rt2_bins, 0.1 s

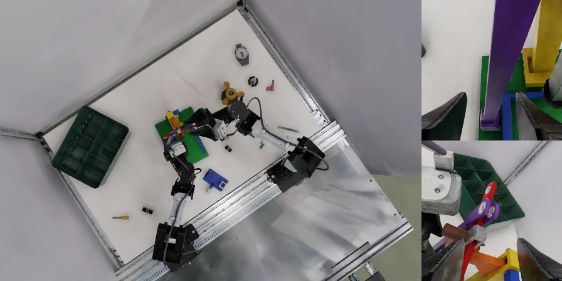R 360 -27 288, 14 99 5, 80 -14 59, 49. L 379 77 121, 97 -9 -22, -12 -99 -12, 43. Camera 205 -15 1425, 6 -4 -100, -56 -83 0

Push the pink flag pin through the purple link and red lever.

0 128 128 128 128 128 128 108 126 129 127 128 128 128 126
